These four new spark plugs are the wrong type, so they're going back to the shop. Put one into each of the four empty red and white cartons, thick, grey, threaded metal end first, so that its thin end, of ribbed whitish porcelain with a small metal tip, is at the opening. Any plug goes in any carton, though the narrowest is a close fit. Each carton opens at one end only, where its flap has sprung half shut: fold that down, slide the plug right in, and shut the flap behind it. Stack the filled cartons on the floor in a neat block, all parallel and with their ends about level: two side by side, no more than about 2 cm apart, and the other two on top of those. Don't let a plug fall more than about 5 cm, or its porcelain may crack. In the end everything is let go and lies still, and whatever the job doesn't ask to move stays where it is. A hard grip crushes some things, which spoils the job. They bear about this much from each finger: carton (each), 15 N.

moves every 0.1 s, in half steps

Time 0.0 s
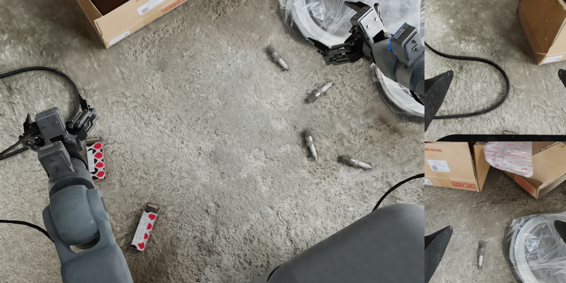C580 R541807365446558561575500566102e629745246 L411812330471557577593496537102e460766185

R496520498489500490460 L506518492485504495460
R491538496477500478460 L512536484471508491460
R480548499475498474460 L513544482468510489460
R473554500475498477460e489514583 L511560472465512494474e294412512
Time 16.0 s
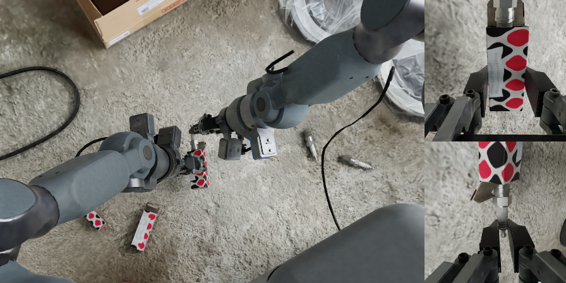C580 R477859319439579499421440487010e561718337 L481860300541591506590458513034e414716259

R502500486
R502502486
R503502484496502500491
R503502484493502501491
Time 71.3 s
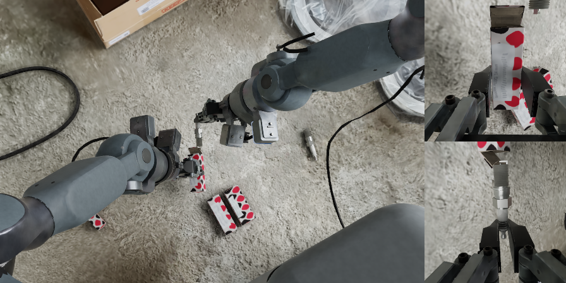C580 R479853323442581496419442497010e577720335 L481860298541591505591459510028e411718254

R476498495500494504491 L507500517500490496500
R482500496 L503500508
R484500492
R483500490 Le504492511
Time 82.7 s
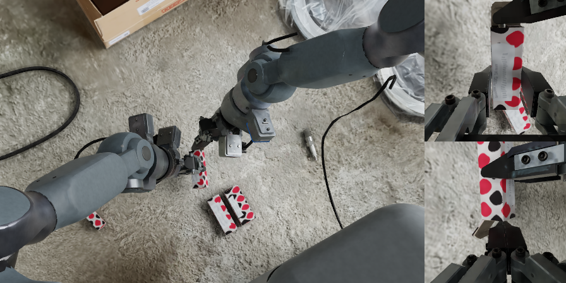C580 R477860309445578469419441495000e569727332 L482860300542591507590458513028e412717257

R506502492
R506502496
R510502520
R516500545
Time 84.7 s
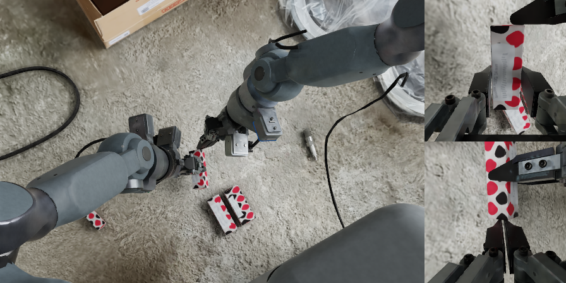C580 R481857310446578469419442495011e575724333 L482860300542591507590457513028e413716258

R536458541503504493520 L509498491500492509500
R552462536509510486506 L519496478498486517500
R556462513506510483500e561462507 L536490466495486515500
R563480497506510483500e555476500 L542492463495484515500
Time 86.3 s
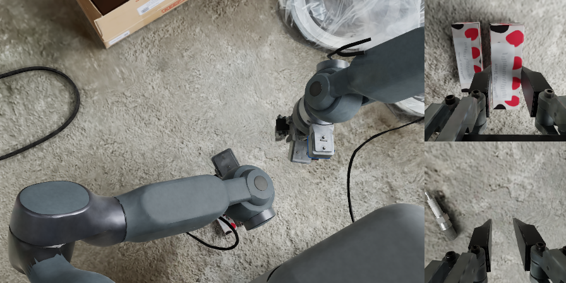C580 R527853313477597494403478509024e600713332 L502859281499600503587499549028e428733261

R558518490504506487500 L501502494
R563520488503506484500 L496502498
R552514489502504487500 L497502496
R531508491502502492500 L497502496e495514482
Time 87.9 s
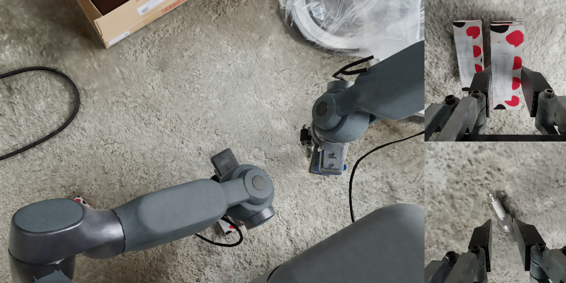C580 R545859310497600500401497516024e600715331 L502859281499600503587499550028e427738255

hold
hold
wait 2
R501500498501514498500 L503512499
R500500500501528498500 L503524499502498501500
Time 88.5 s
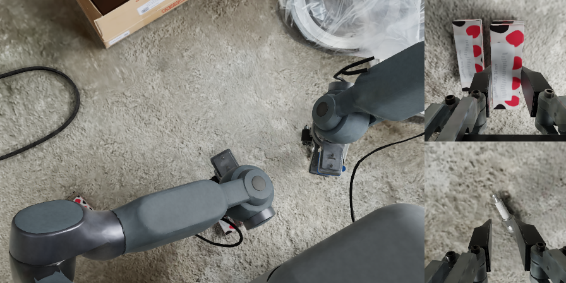C580 R546859309498600500403498523024e600716331 L502861280499600503587499550028e427738254

R496500500500534500500 L503524499
R496500503501536503500 L503516499
R496500505501534503500 L501506503e505516485
R498498504502534501500 L502504501e502516483
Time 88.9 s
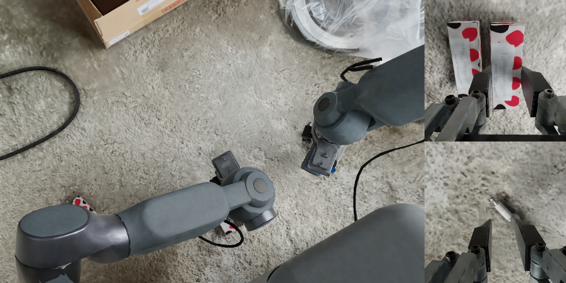C580 R546859309499600501411498546024e604718328 L502863281499600503586499550028e428741253

R494498504502534501500 L502502496498498499514
R495498502500534500500 L500500500498500499506
R495498502501534503500e527520475 L498484504
R496498505502536501500e529520472 L498470504
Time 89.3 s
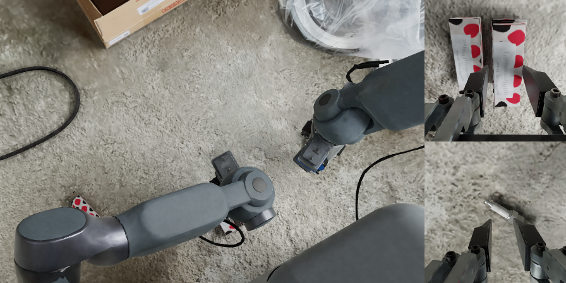C580 R546859309499600502425498567024e607721325 L502862280499600502586500550034e427741251

R500500500500536500500 L488454503e475492483
R492498503501534503500 L478446500e463486476
R497498507502528501500 L454466498500496500500
R497500505502524501500 L442484501501496498500
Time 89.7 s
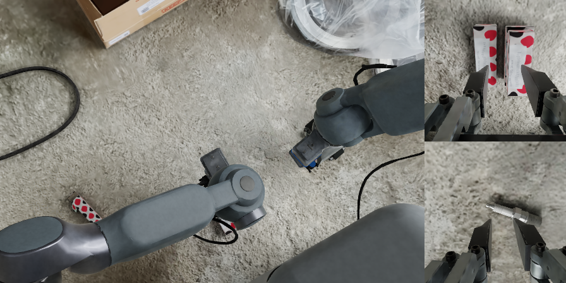C580 R545859308500600501442499581024e610723322 L495854280499600502586500551034e421738247

R496498505502522501500 L426498498500494500500
R498498504502514501500 L449498500
R498498508503514499500 L451498501500496500500e472490466
R498498508503518499500 L442498501501494498500e466486459
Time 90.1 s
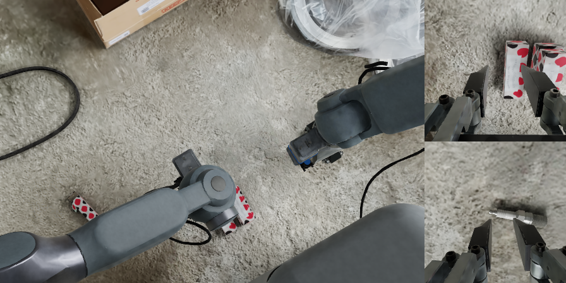C580 R544860307499600501454499589024e607720325 L483854280499600503584500554034e413734241

R500496518505516498500 L424502497500492500500
R504500506503512499500e478484518 L452500499
R497500505502512501500 L450498503500494500500
R498498504502518501500 L440500500501494498500
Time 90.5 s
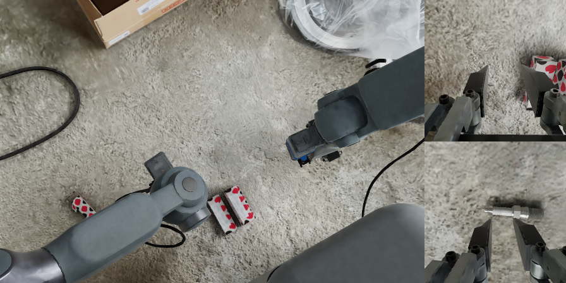C580 R544860308500600502465498593024e602717330 L471854279499600502582499558034e407730235

R497498505502520501500e489492510 L420500499500492500500
R497498505503512499500 L446500501
R496498505502532501500 L447500503500496500500e484492468
R496498503500558500500 L437500501500494500500e483490461
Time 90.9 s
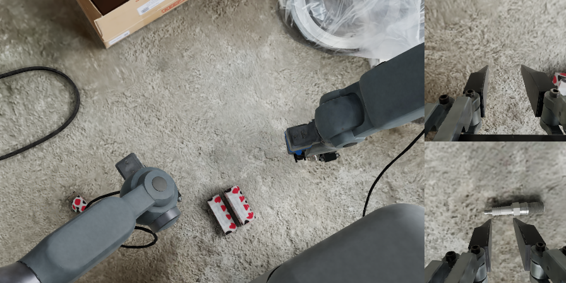C580 R544860308501600502486498599024e602717330 L459854279499600502580499560034e403726229

R497498505502566501500e524512483 L421502498499490502500
R495498506502544501500 L449502500
R498498504502546501500 L445502503500496500500
R496498505502560501500 L437502501501494498500
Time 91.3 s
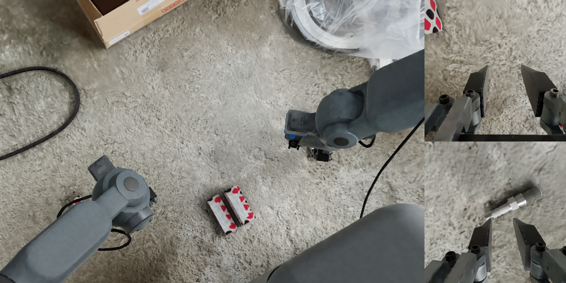C580 R544860309502600501525498597024e606719327 L447855278499600502577499564034e400723223

R498500504502566501500e515510487 L418504500500492500500
R496498505502546501500e496498503 L444502502
R498498508503544499500 L445508503500494500500e496498480
R496498505502554501500 L444514502500494500500e497502479
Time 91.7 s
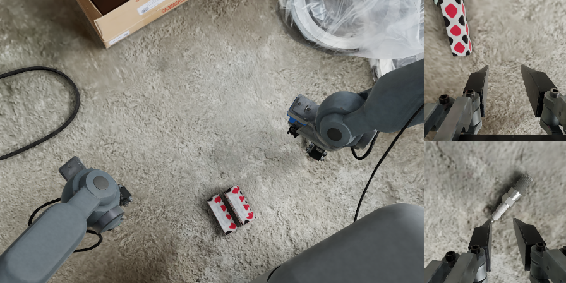C580 R543860309503600501561498579024e608721325 L435856279499600502575499566034e398721219

R496498503502552501500 L436520496499492502500
R501498503500544500500 L450516498
R496498503500528500500 L468510498
R499498506503530499500 L473508500500496500500
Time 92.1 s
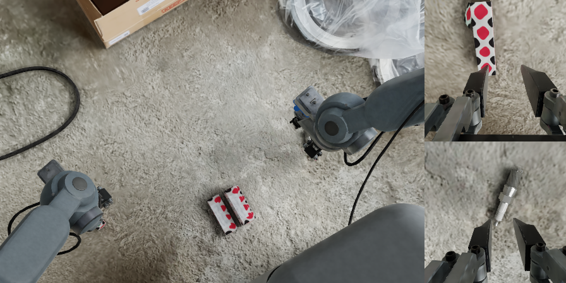C580 R543860309503600500581497559024e610723322 L426859278499600502573500569034e397720217

R499498506503536499500 L476508499
R498498504500534500500 L476508499500496500500
R498498504500526500500 L481508498
R500498504502522501500 L485506499500496500500
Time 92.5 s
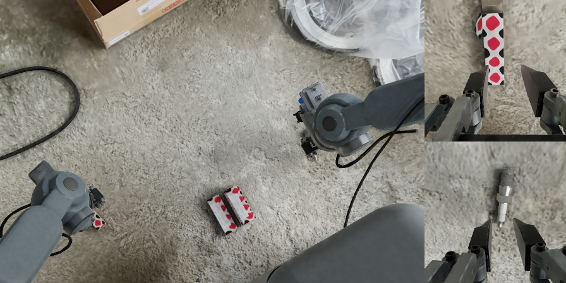C580 R542860310503600499592497540024e612724320 L422860278499600502571500570034e397720217

R502498505502522501500 L485506499
R503498504501524498500 L485506499
R498498504501524498500 L486506498
R498498504500512500500 L490504497
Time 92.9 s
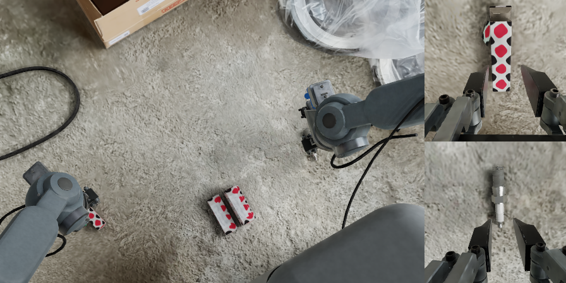C580 R543860310504600499597497526024e613725319 L419861278499600502571500571034e397720216

L496502498
R498498504
R498498504
R498498504
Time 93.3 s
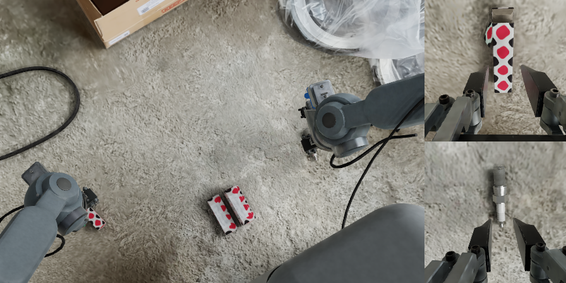C580 R543859310504600499597497525024e612725319 L419861278499600502571500571034e397720216

hold
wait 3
R502514496 L500514500500498500500
R503526490 L498526499
R504530487502500501500 L498530499
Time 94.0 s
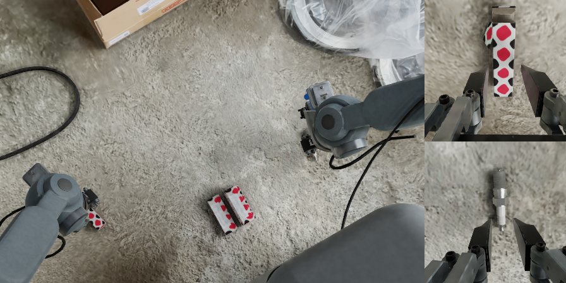C580 R543862310503600500597497525024e612727318 L419864278499600502570499571034e398722217

R504524487 L498522499
R503520490 L498516499
R500518496 L500514500
R501518498 L500514500
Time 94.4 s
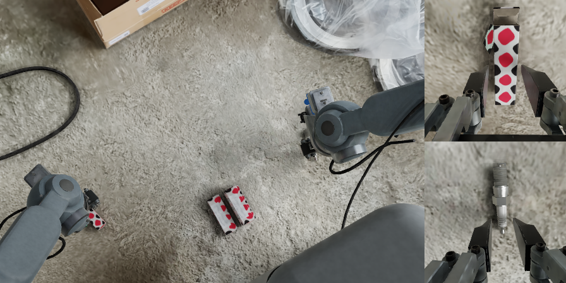C580 R543866309503600500597497525024e611729318 L419867278499600502570499572034e399724218

R502518496 L500514500
R500518496 L500514500
R500514496 L500512500
R502508496 L500508500
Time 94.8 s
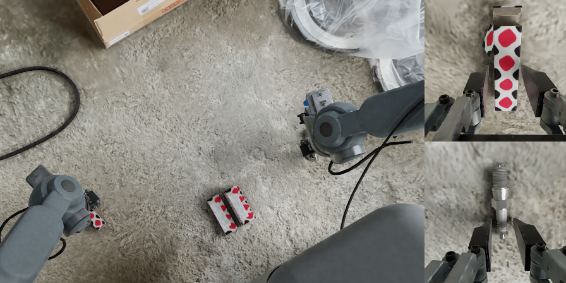C580 R543868309503600500597497525024e610730317 L419869278499600502570500572034e400725219

R502504496
R500504496
R500502496
R500502496
R500502496
hold
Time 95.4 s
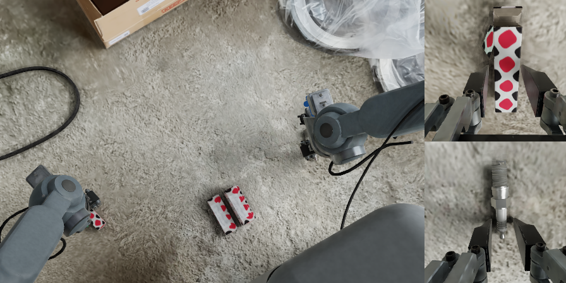C580 R543868309503600500597497525024e610730317 L419870278499600502570500572034e400725219

hold
hold
hold
R500500500500500500476 L500500500500498500495
R500500500500500500476 L500500500500498500495
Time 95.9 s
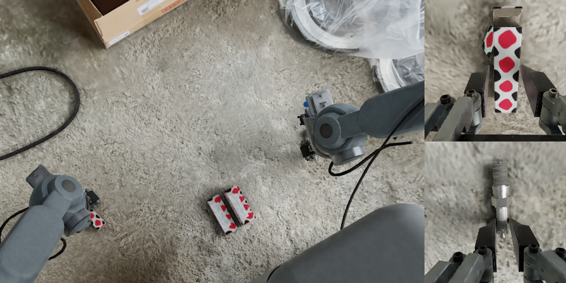C580 R543869309503600500597497525013e610730317 L419870278499600502570500572031e400725219

R500500500500500500485 L500498500500500500492
R500500500500500500492 L500498500500500500492
R500500500500500500492 L500498500500500500492
R500500500500500500492 L500498500500500500492
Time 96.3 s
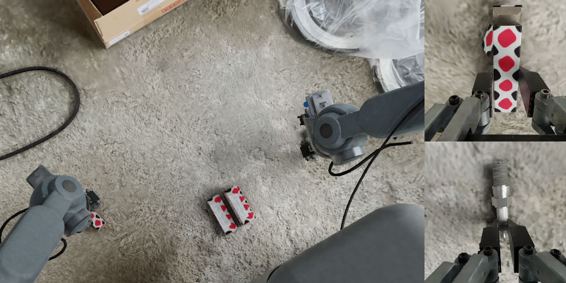C580 R543869309503600500597497525009e610730317 L419870278499600502570500572023e400725219

L499500502500500500492
L497500501500500500495
L497500501500500500495
R485474504 L502488501500500500506
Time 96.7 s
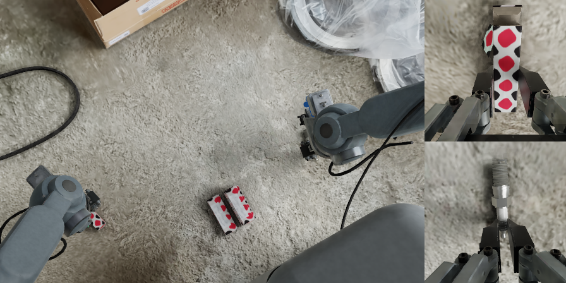C580 R543868308504600500597497525009e609730318 L419870278499600502570500572023e400725219

R472448508 L504478502
R463440513 L505478504
R475464510499454502492 L514470507504506497500
R492486503500408500492 L524458509505512494500
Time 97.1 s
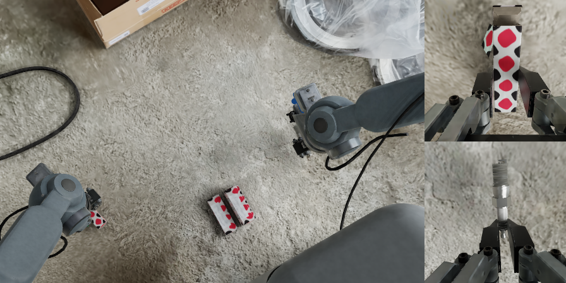C580 R538860310503600501589497546009e608726321 L421864279500600503571498570023e398723218

R502496501500392500492e482480524 L540466515506516492500
R501498498498392499492e475476530 L552482521507516490500
R503498499498394499492 L558494517507516490500
R501498503501392498492 L558498517506516492500
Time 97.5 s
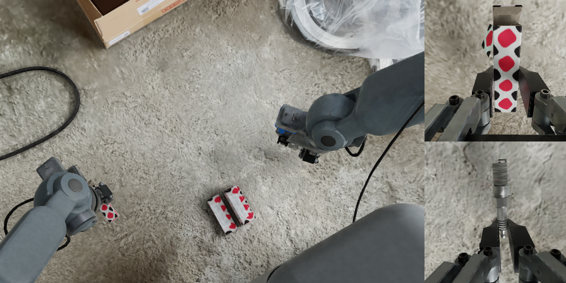C580 R538860308501600502528498596009e602721327 L430860283506600507578491562023e398721217

R507498503501392498492 L560500518504516491500
R505498503501392498492 L562502519504516491500e510518507
R508498506501392498492e391438556 L558502519506516492500e510518507
R505498504501392498492e376438551 L561502516505516489500
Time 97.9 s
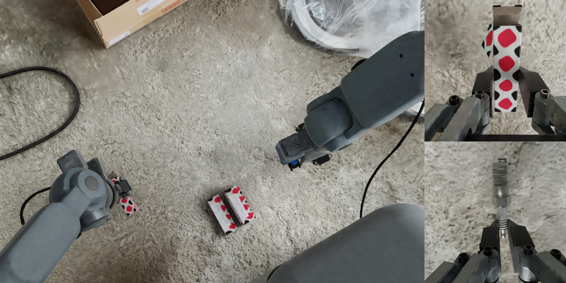C580 R539860307498600502451497587009e585712337 L441860287513599510584483552023e399724220

R510498511504390497492 L560500518504516491500
R511498510502390496492 L556502518504516491500
R482494514507426508492 L556502518504516491500
R453492524511462519492 L554502517503514490500
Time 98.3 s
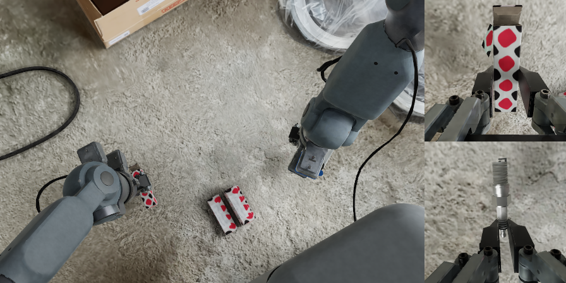C580 R537860310493600504409492541009e565704341 L453860290521597512588476542023e401726223

R438490519507480521492 L549502514502512492500
R428488516506482520492 L538502514503512495500
R423488521507484519492 L534502512503512495500
R453492515504492511492 L522502506502506496500
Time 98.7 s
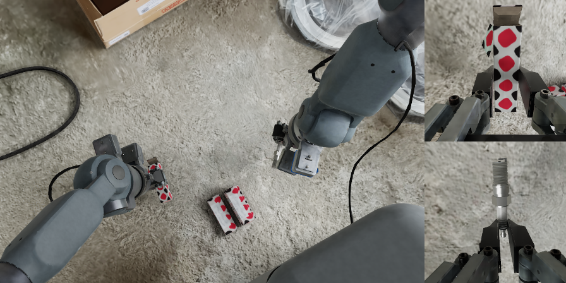C580 R525858312480598506407479529009e562703342 L461860293526596512589471535023e403727228

R450492516503490512492 L522502506500506496500e503492526
R435490520505486518492 L530502508501508494500e506492534
R423488527506484520492 L535500515503512495500
R451492519504492511492 L519502507501506498500
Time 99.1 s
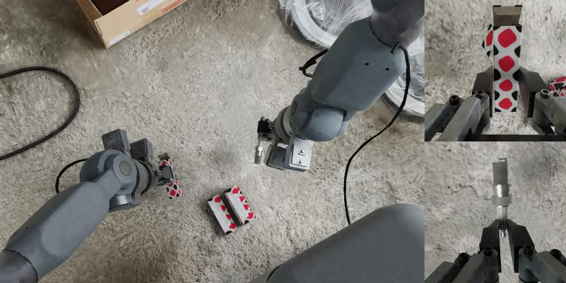C580 R514857315469595506407469520009e560702341 L467860295530595511590468529023e404727232

R448492520503492512492 L522502506502506496500
R436490518503486517492 L527502509501508494500
R423488525504484520492 L537502511501512494500e513496537
R449490518503490512492e503504499 L521502508501508498500e508490535
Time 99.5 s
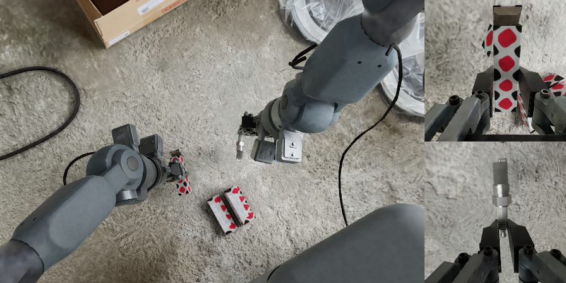C580 R503856318459591504409459511009e557703341 L472860297534593510590464524023e406727236

R448490520503490512492e504506500 L519502507501506498500
R439492517499488515492 L527504509501508494500
R424488524501486521492 L539502512502510492500
R448492520502492514492 L520504505499506497500e510492529
